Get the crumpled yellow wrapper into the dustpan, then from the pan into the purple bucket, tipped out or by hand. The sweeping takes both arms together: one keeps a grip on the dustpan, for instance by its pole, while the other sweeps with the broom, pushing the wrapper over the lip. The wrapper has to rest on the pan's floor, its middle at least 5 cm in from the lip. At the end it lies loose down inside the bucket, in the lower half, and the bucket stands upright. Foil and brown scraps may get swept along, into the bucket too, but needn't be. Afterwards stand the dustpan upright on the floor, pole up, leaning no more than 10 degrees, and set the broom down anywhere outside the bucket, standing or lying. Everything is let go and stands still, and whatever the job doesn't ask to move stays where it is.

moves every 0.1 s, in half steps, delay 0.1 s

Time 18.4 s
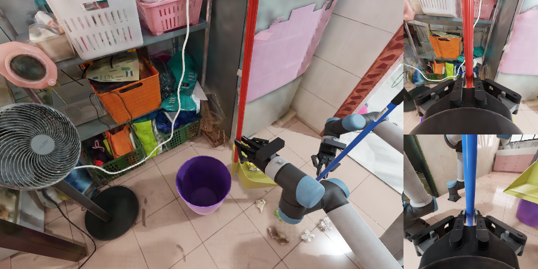C550 R645714366462537415409500541019 L532641367447527580582493557019

L395484388498464499490
L396488386500464500490
L396494386500464500490
L395496385498464499490
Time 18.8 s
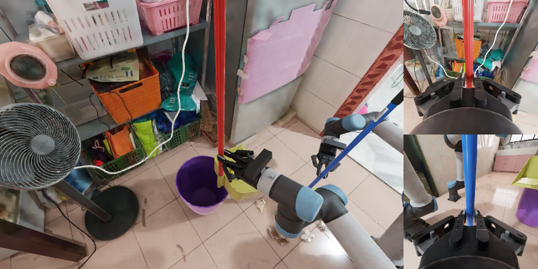C550 R645714366462537415409500541019 L514637347430527567568493573019

L394500387498464499490
L395502385498466499490
L396506386500466500490
L396508386498468499490
